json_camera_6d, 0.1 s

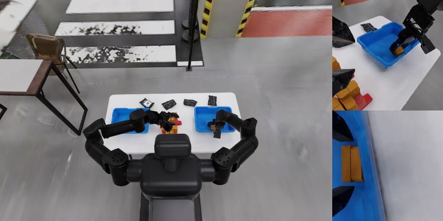R 410 139 1559, 7 29 96, -98 -17 12, 80. L 67 68 1305, 65 12 75, -47 84 28, 47. Camera 1437, -2 -52 -86
{"right": {"position": [0.410, 0.139, 1.559], "rotation": [-0.193, 0.944, -0.268, -0.979, -0.166, 0.120], "gripper": 0.080}, "left": {"position": [0.067, 0.068, 1.305], "rotation": [0.590, 0.535, -0.605, -0.474, 0.836, 0.277], "gripper": 0.047}}

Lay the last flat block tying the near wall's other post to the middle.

{"right": {"position": [0.411, 0.139, 1.561], "rotation": [-0.187, 0.945, -0.268, -0.980, -0.161, 0.116], "gripper": 0.039}, "left": {"position": [0.077, 0.072, 1.319], "rotation": [0.594, 0.528, -0.607, -0.470, 0.840, 0.271], "gripper": 0.046}}
